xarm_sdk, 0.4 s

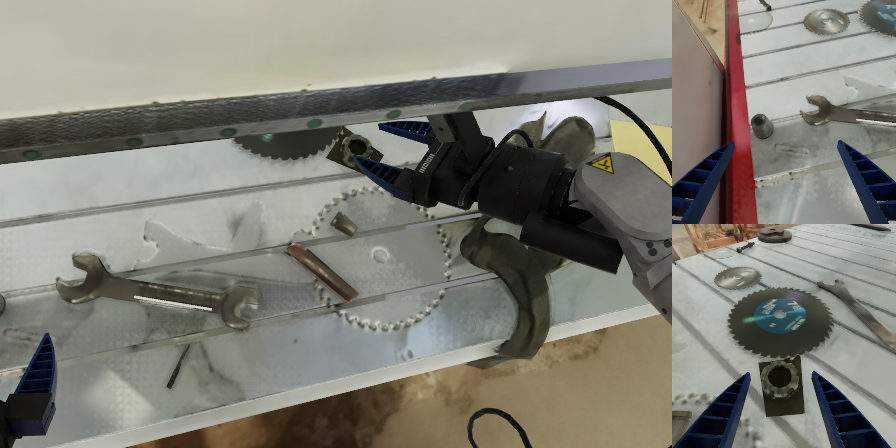R 434 -214 46, 62 63 -47, 71 -70 0, 60. L 233 226 87, 79 -12 -60, -16 -99 -2, 102. Camera 120 -1 603, 34 -23 -91, -19 -97 17
right.set_servo_cartesian([433.9, -213.6, 46.1, 179.9, -62.2, 45.3])
right.set_gripper_position(497)
left.set_servo_cartesian([232.6, 226.1, 86.7, -177.9, -52.9, -11.1])
left.set_gripper_position(850)

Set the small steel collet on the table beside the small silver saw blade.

right.set_servo_cartesian([418.2, -207.3, 56.3, 180.2, -61.1, 44.0])
right.set_gripper_position(364)
